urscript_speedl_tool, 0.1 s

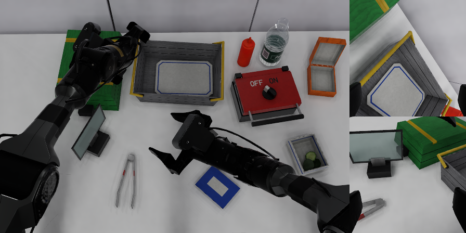R -19 785 325, -78 40 48, 52 -2 86, 92. L -103 755 529, 22 74 64, 56 -63 53, 95. Camera 924, 0 90 43, 100 0 0

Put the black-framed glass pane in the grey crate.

speedl(in_tool([0.005, 0.001, -0.002, 0.01, 0.03, 0.00]), a=5) # right
rq_move(19) # right
speedl(in_tool([0.009, -0.070, -0.106, 0.03, -0.07, 0.70]), a=5) # left
rq_move(11) # left
